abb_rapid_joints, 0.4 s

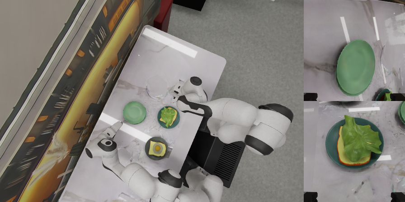R joints -29 -10 19 -161 41 143 -84, 349 -262 152, 4 34 -94, 99 -12 0, 77. L joints 6 45 -11 -82 -35 110 81, 675 83 159, -21 -63 -75, -28 -69 67, 76. Camera 483 -63 1361, 4 -9 -99, -92 -40 0
T_ROB_R: MoveAbsJ [-29.4,-9.5,19.3,-161.3,41.4,143.4,-84.4], vmax, fine, tool0;
T_ROB_R: g_MoveTo 76.9;
T_ROB_L: MoveAbsJ [6.4,45.4,-10.8,-81.9,-34.6,109.6,80.6], vmax, fine, tool0;
T_ROB_L: g_MoveTo 76.2;

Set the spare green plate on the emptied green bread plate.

T_ROB_R: g_MoveTo 77.9;
T_ROB_L: MoveAbsJ [6.5,46.3,-11.0,-81.2,-32.4,108.7,79.0], vmax, fine, tool0;
T_ROB_L: g_MoveTo 77.7;
